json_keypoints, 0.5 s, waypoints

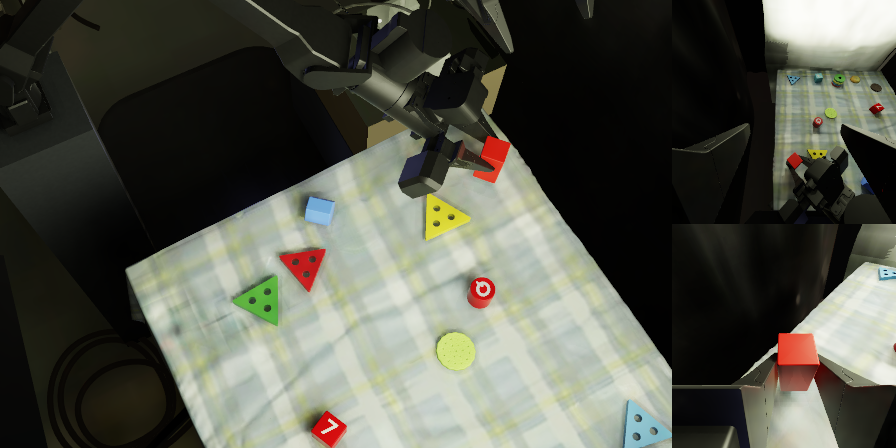R 362 231 59, 62 59 -52, 66 -74 -6, 25. L 359 252 288, 77 -1 -63, 0 -100 1, 86. Camera 718 -159 935, -37 19 -91, 46 89 0
{"right": {"points": [288.3, 160.3, 121.6, 347.4, 248.0, 60.7, 377.1, 214.7, 58.0]}, "left": {"points": [265.8, 252.8, 364.1, 359.0, 199.1, 289.0, 358.6, 305.1, 287.5]}}

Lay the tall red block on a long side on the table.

{"right": {"points": [341.1, 100.2, 171.6, 403.7, 176.6, 101.5, 407.4, 150.3, 83.5]}, "left": {"points": [265.8, 252.6, 364.1, 359.0, 198.9, 289.0, 358.6, 304.9, 287.5]}}
